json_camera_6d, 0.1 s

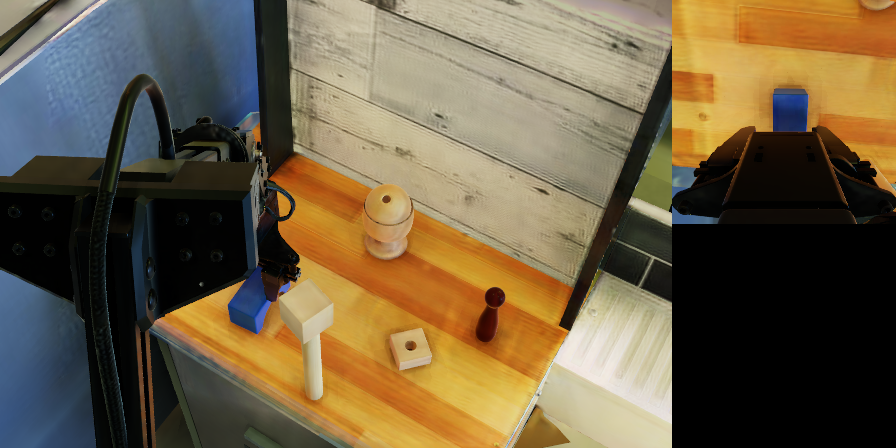R -76 43 743, 2 58 82, 89 37 -28, 47. Camera 667, 0 -61 -79
{"arm": {"position": [-0.076, 0.043, 0.743], "rotation": [0.462, -0.728, 0.506, 0.887, 0.369, -0.279], "gripper": 0.047}}

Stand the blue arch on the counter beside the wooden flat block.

{"arm": {"position": [-0.070, 0.043, 0.745], "rotation": [0.478, -0.722, 0.501, 0.878, 0.381, -0.289], "gripper": 0.046}}
